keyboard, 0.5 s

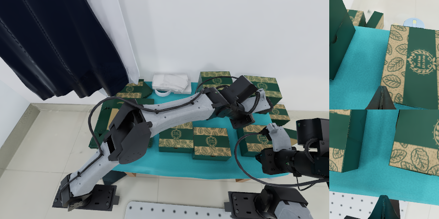R 299 510 142, -17 92 36, 98 13 14, 0. L 303 502 284, 75 65 8, 10 1 -99, 0. Camera 623, -2 83 55, 100 3 0

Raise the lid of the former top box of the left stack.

R> d2 f5 L> d11 f3 s1 e1
